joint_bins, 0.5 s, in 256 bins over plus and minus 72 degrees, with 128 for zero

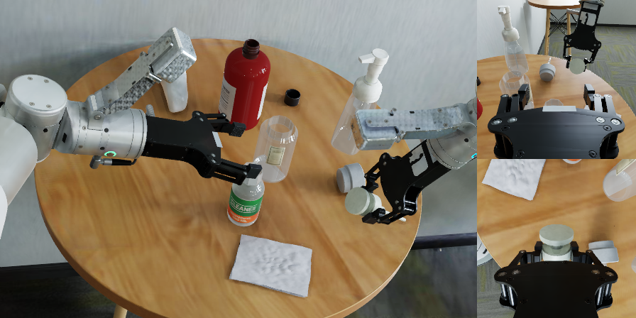R joints 72 34 -91 -66 20 16 51, 516 -133 64, 13 39 -91, 99 3 15, 34. L joints -54 27 65 -40 -47 -17 -65, 538 59 146, 15 -94 -32, -99 -16 0, 65. Camera -2 202 717, 67 -18 -73, -11 -98 13

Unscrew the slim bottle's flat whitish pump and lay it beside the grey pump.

128 122 124 125 115 143 127 0 127 128 129 129 128 128 128 234
